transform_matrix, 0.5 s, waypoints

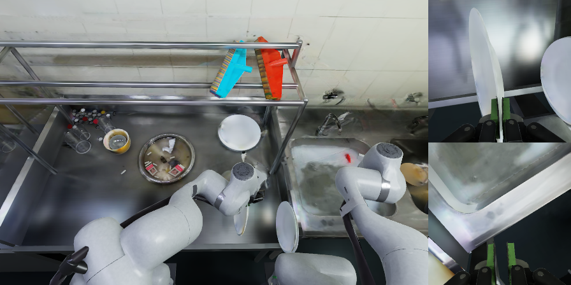R 289 -551 308, 0 -15 -99, -49 -86 13, 15. L 283 -119 237, 7 -16 -98, -4 -99 16, 6. Camera -97 35 1250, 57 -1 -82, -1 -100 0
right matrix: 0.872 -0.490 0.001 0.289 -0.484 -0.862 -0.147 -0.551 0.073 0.128 -0.989 0.308; gripper: 0.015
left matrix: 0.997 -0.045 0.068 0.283 -0.033 -0.986 -0.160 -0.119 0.075 0.158 -0.985 0.237; gripper: 0.006

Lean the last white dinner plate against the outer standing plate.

right matrix: 0.871 -0.491 0.002 0.289 -0.485 -0.862 -0.147 -0.550 0.074 0.127 -0.989 0.308
left matrix: 1.000 0.004 0.004 0.250 0.005 -0.971 -0.240 -0.211 0.003 0.240 -0.971 0.226; gripper: 0.000
